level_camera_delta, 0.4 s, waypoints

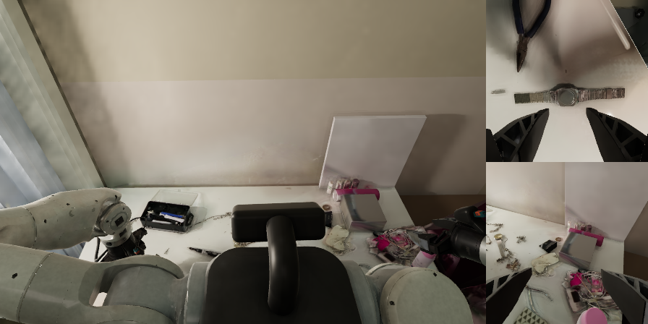R 445 631 446, -31 58 75, 92 -1 38, 80. L -338 803 454, -1 100 -1, -58 -2 -81, 43. Camera 876, -1 67 75, 100 1 0

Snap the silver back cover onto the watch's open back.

L500498500500500500501
